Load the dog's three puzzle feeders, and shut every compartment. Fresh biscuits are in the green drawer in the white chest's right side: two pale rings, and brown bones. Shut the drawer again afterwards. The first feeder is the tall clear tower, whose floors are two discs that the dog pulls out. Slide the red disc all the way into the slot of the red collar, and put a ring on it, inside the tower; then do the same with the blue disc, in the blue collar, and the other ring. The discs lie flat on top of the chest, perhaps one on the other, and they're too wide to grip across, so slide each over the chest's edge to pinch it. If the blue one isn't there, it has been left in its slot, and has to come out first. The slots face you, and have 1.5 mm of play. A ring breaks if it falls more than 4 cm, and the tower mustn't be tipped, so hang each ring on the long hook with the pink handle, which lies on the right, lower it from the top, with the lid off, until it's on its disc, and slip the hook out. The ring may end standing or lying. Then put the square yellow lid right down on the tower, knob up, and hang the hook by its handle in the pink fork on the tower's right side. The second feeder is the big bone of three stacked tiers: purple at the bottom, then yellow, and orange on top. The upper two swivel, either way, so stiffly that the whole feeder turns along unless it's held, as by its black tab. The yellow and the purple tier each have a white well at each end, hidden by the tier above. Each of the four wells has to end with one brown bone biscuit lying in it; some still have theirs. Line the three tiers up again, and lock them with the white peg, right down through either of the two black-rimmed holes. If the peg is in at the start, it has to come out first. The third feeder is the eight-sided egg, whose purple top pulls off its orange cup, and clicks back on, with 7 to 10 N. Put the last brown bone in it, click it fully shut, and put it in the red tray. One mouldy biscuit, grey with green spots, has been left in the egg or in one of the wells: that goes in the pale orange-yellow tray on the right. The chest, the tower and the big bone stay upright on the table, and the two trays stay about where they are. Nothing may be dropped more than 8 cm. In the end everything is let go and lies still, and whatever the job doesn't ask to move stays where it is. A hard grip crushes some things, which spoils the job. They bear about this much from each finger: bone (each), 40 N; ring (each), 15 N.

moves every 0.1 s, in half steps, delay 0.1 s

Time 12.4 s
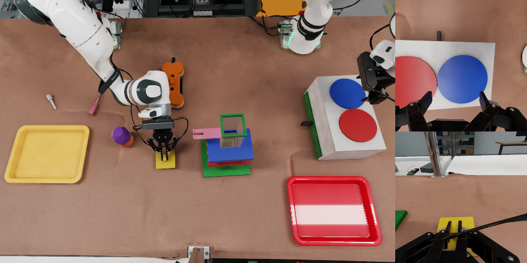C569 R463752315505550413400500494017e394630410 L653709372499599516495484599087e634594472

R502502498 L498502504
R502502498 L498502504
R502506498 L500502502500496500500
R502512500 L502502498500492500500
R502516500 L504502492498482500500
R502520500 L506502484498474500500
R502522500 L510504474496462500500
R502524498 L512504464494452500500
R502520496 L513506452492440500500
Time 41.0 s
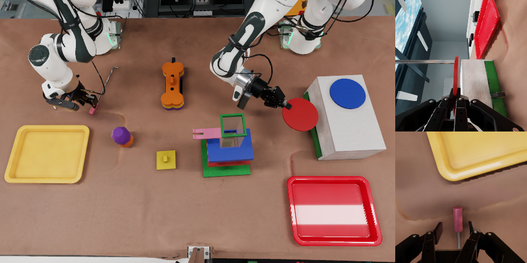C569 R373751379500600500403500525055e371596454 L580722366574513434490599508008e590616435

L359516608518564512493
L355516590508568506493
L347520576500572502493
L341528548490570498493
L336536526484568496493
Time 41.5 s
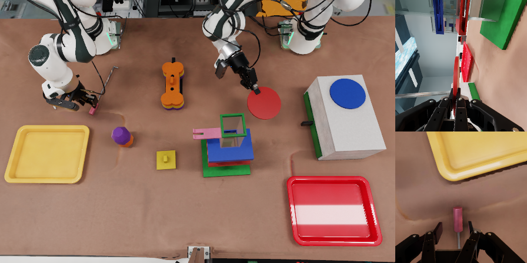C569 R373751379500600500403500525055e371596454 L554724380540518410491598516008e587612444

L340546496476560492493
L346556476472552490493
L383554447474534490493
L411550429478520492493
L447538417484506494493
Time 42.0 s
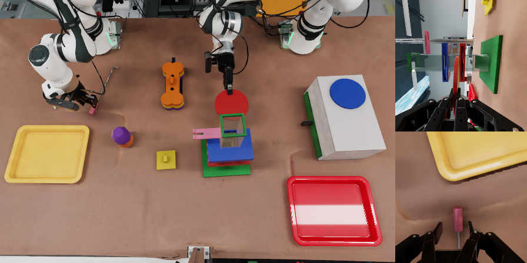C569 R373751379500600500403500525055e371596454 L529729375504503400499600503008e579619443

L469526414490498498493
L481516440492496498493
L484512464
L484516484
L484518492
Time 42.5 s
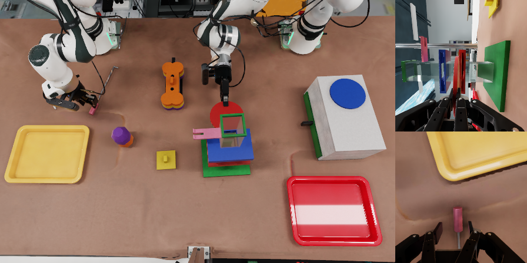C569 R373751379500600500403500525055e371596454 L527730366504499400499600499008e576625440

L486518494
L486518494
L486518494
L490514496
L494508496
hold
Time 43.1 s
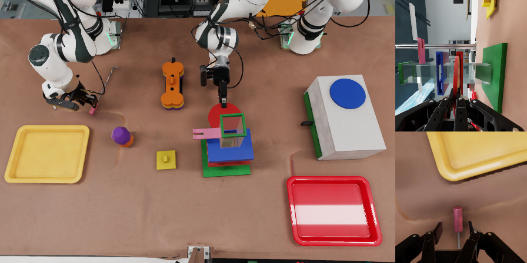C569 R373751379500600500403500525055e371596454 L525733366505500400500600500008e575626439

L500494502
L502492504
L502490504
L504492502
L506492502
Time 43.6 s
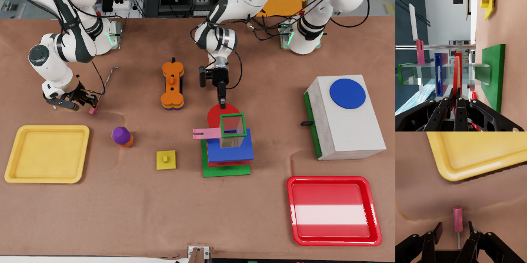C569 R373751379500600500403500525055e371596454 L525733366505499400500600499008e574627439

L506494500
L506494502
L506496502
L506496502
L506496502
L506496502
L506496502
L506496502
L506496502
L504498502
L504498502
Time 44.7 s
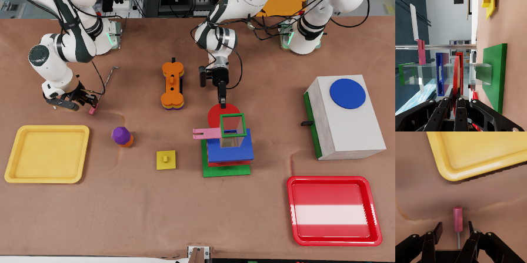C569 R373751379500600500403500525055e371596454 L525732366505499400501600499008e574627439

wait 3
L498504500
L498504500
L496506496502500502493
L494506492500498504493
L494506490
L494506486
L494506482
L494504480
L494506480
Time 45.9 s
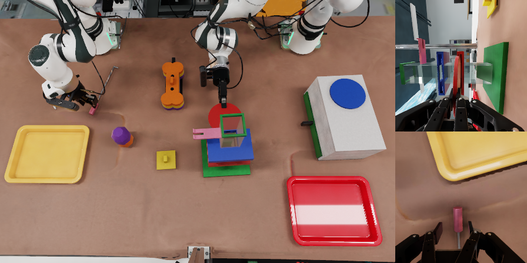C569 R373751378500600500403500525055e371596454 L526731365505498400500600498008e574627439

L494506484
L492508486
L492508486
L492508486
L494508488
L494510490
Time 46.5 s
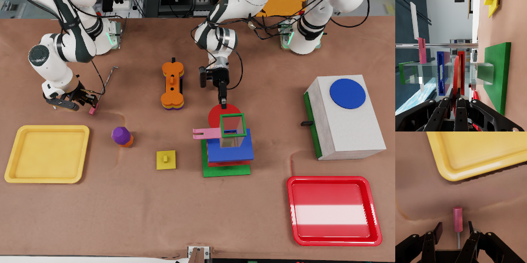C569 R373750379500600500403500525055e372596454 L525731364506499400499600499008e574627439

L496510494
L496510498
L496508500
L496508502
L496506502
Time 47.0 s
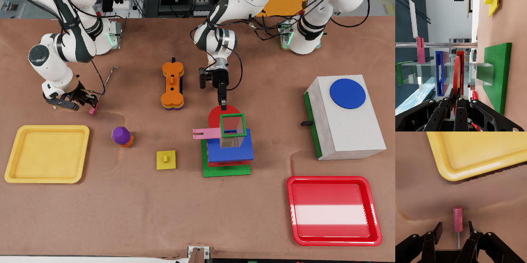C569 R373750379500600500403500525055e372596454 L525732363507499400499600499008e574627439

L496502500
L496498500
L496496500
L498494500
L500496500
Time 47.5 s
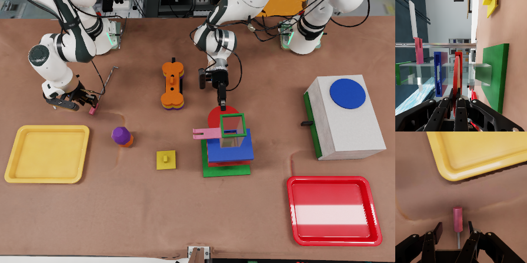C569 R373750379500600500403500525055e372596454 L525733363506499400499600499008e574628438

L500496502
L502496502
L502496502
hold
hold
hold
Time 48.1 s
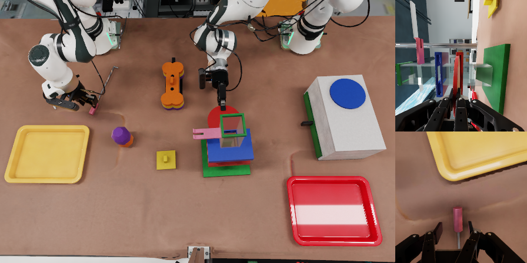C569 R373750379500600500403500525055e372596454 L525732363506499400499600499008e574628438

hold
L500500496
L498502492
L498504486
L498504480
L498506480
L500506478
L500506472
L500506468
L500506462
L501506456
L500500500
L500500500500500500493
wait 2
L502500504
L502502508
L502504512502498500493
L504504518
L504504516
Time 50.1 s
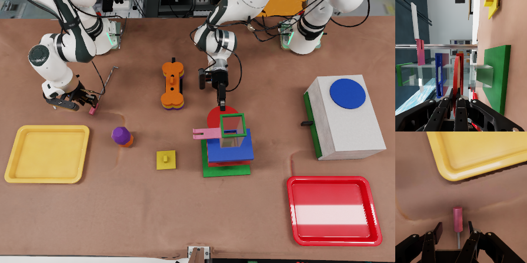C569 R373750379500600500403500525055e372596454 L524732363505498400499600498008e574628438

L506502514
L510502510
L510502508
L512502508
L512502508
L512502506
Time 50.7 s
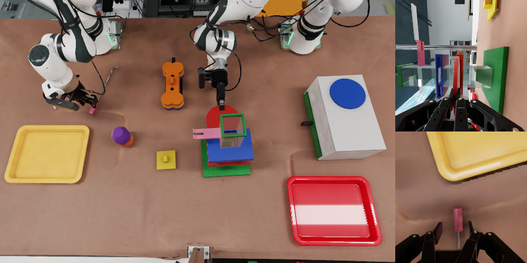C569 R373750379500600500403500525055e372596454 L524732364505499400499600499008e574628439

L510500502
L506498498
L504496494
L504496492
L504496494
L504496494
L504496494
L504496494
L502496494
L502496494
L502496494
L502498494
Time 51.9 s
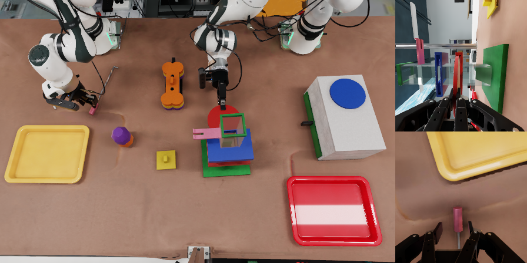C569 R373750379500600500403500525055e372596454 L525733364506499400499600499008e574628439

L500498496
hold
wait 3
L496500494
L496502488
L496506484
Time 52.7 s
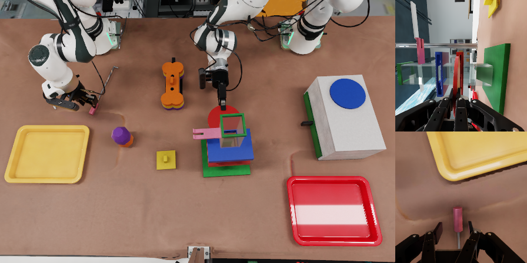C569 R373750379500600500403500525055e372596454 L525732363506498400499600498008e574628439

L496508480
L496508482
L496508476
L496508470
L496508468
L500500500500500500493
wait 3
L500502504
L500502508
L498504512502502500493
L498506518
L496506516
L498504516
L498504514
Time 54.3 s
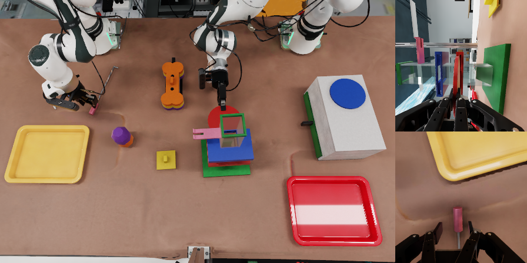C569 R373750379500600500403500525055e372596454 L525732363507499400498600499008e574628439

L500504512
L500504512
L500504512
L500502508
L500502504
L502500496
L502498492
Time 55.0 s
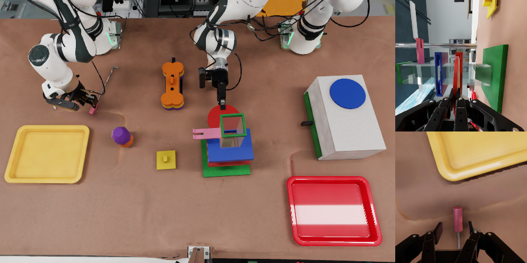C569 R373750379500600500403500525055e372596454 L525733364506499400498600499008e574628439

L502498492
L502498492
L502498492
L502498492
L502498492
L500498494
L498498496
hold
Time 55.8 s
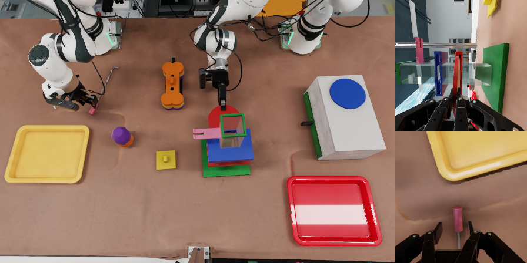C569 R373750379500600500403500525055e372596454 L525733363506499400498600499008e574628439

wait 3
L496502494
L494502490
L494504484
L496504478
L496504482
L496504480
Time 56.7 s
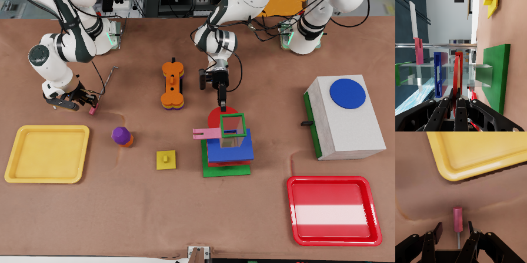C569 R373750379500600500403500525055e372596454 L525733361505499400498600499008e574628438

L494504478
L492504478
L492504476
L492504476
L492504476
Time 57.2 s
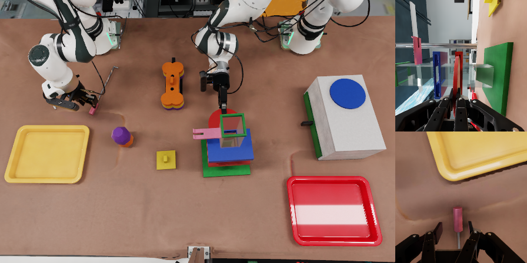C569 R373750379500600500403500525055e372596454 L526732359505499400498600499008e575628437

L492504476
L490504474
L490504476
L490504474
L490504474
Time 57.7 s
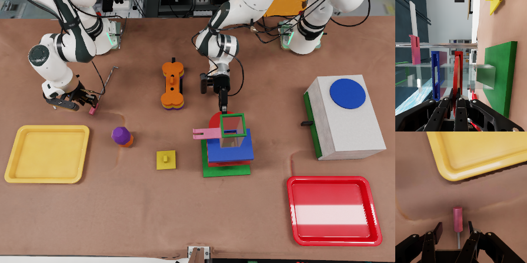C569 R373750379500600500403500525055e372596454 L526732356505499400498600499008e575628436

L490504474
L490504474
L490504472
L490504474
L490504472
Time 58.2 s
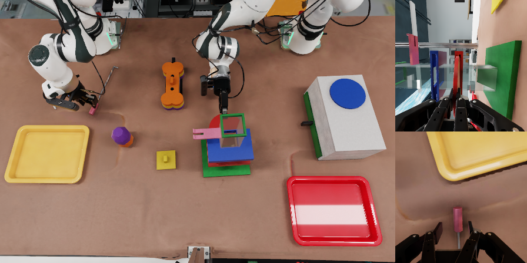C569 R373750379500600500403500525055e372596454 L526732353505499400498600499008e576628435

L490504470
L490504472
L490506470
L490506470
L490506472
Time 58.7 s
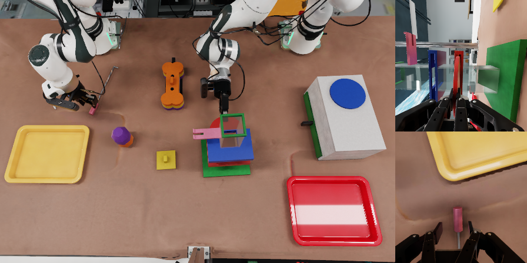C569 R373750379500600500403500525055e372596454 L527732350505500400497600499008e576628435

L490506472
L492506470
L492506470
L494506468
L494506468
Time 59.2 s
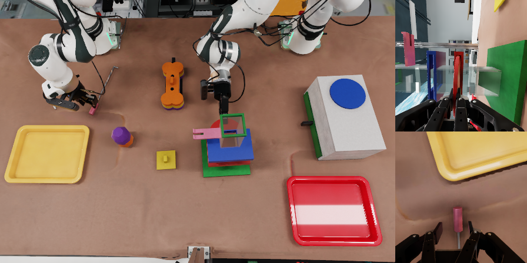C569 R373750379500600500403500525055e372596454 L526732347504500400497600500008e577628434

L494506468
L496506468
L496506466
L496508468
L496508466498496496493
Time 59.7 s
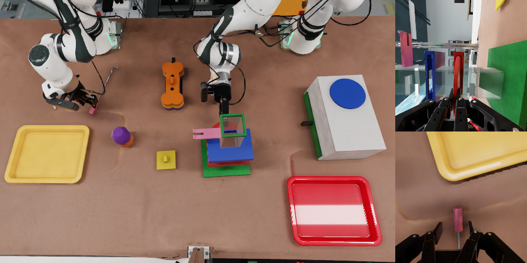C569 R373750379500600500403500525055e372596454 L526732344504500400497600500008e577628433

L496508466498496496493
L496508468498496496493
L496508466
L496508462498496496493
L496508460498496496493
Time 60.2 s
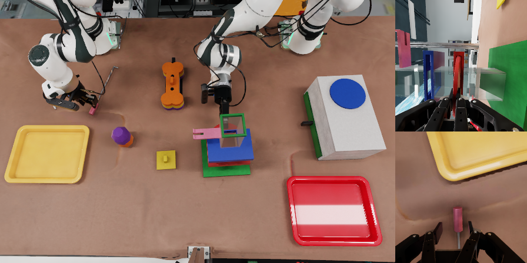C569 R373750379500600500403500525055e372596454 L527732342504501400497600500008e578628432

L495508456498496496493
L495508456498496496493
L496508460498496496493
L494508466496496494493
L494508470496496494493
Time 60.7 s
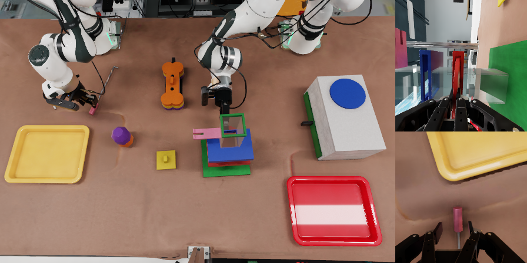C569 R373750379500600500403500525055e372596454 L527732339504502400496600501008e578628431

L494508474496496494493
L494508474496496494493
L494508476496496494493
L494506478496496496493
L494506486
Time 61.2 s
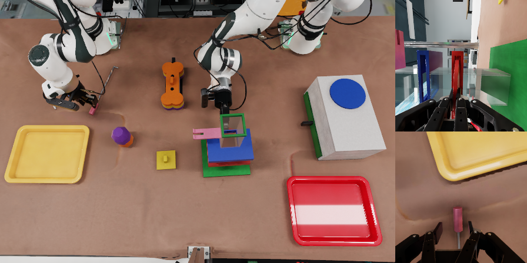C569 R373750379500600500403500525055e372596454 L527732336505501400498600501008e578629430

L500500500500500500493
L500500500
hold
hold
R500514500 L500500500500500500528
R498526500 L500500498500500500528
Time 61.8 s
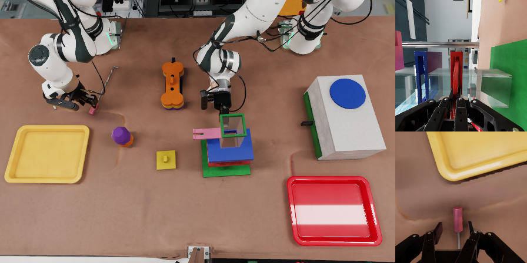C569 R373750379500600500403500525055e371596453 L527732336505500400499600500008e578630430

R498544502 L500500498500500500528
R498562502500502500500 L500502502500500500516
R502570500 L496504506
R506572500504504496500 L494504510
R506562498504504494500 L492506526
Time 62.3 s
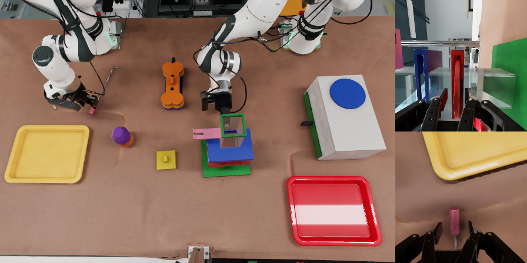C569 R372756380497600499403498525055e369597450 L527732334506500400499600500036e578630429

R508552494504504494500 L492506540
R510538490502502494500 L495504572
R512528486 L499502598
R512522486 L531498624512496500500
R510520486 L560494639526494500500
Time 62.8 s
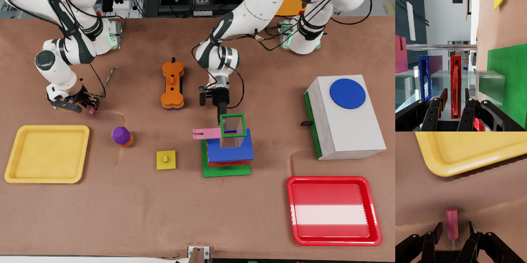C569 R371760380499600500403499526055e365599444 L524735347504503400500600503036e580625433

R510520488 L605480619544494499500
R510522488 L639464594560492501500
R510522490502500498460 L667456568570492499500
R510520494502500498460 L685450556574490499500
R508514498502500498460 L689452548574490499500
